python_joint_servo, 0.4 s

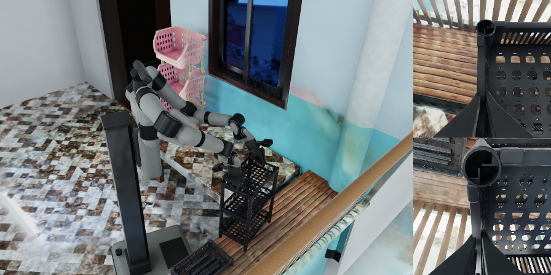R joints -92 84 -110 -107 -21 -10 -49, 282 -376 389, 7 -13 -99, 86 51 -1, 5. L joints -32 -15 -47 -76 20 61 -5, 490 -249 379, 33 -56 -76, -85 -52 2, 5. Camera -291 -1429 1482, 31 76 -56, 93 -38 0
right.servo_j([-1.612, 1.464, -1.927, -1.861, -0.366, -0.171, -0.864])
right.gripper.move(0.005)
left.servo_j([-0.562, -0.266, -0.820, -1.328, 0.349, 1.071, -0.093])
left.gripper.move(0.005)

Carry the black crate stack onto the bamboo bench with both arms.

right.servo_j([-1.607, 1.498, -1.935, -1.820, -0.371, -0.214, -0.838])
right.gripper.move(0.000)
left.servo_j([-0.578, -0.353, -0.841, -1.220, 0.311, 1.033, -0.121])
left.gripper.move(0.001)
